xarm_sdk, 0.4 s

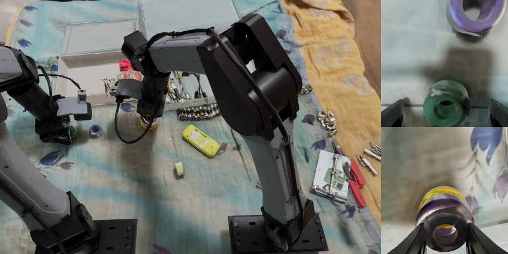R 328 91 51, 4 24 -97, 99 -10 2, 36. L 286 322 33, -1 -10 -100, -96 -27 3, 72. Camera -61 -4 638, 50 -3 -87, -3 -100 2
right.set_servo_cartesian([328.0, 90.8, 50.9, 179.0, -13.8, 84.6])
right.set_gripper_position(315)
left.set_servo_cartesian([285.6, 321.7, 32.6, 178.2, -5.2, -74.3])
left.set_gripper_position(622)

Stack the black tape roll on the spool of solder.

right.set_servo_cartesian([327.8, 90.4, 50.3, 179.0, -13.8, 84.5])
right.set_gripper_position(585)
left.set_servo_cartesian([285.4, 321.6, 32.5, 178.2, -5.1, -74.4])
left.set_gripper_position(91)
